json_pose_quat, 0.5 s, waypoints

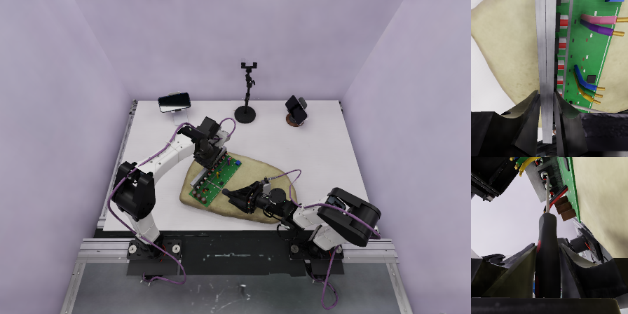R 171 11 120, 46 86 -23, -41 -2 -91, 27. L 308 112 113, 25 -18 -95, -57 -82 0, 16. Camera -157 3 970, 51 0 -86, 0 -100 0
{"right": {"position": [0.171, 0.011, 0.120], "rotation": [0.619, -0.714, 0.325, -0.041], "gripper": 0.027}, "left": {"position": [0.308, 0.112, 0.113], "rotation": [0.048, 0.942, -0.297, 0.146], "gripper": 0.016}}

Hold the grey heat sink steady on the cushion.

{"right": {"position": [0.162, 0.003, 0.133], "rotation": [0.611, -0.743, 0.262, -0.078], "gripper": 0.000}, "left": {"position": [0.288, 0.118, 0.093], "rotation": [0.042, 0.950, -0.295, 0.092], "gripper": 0.000}}
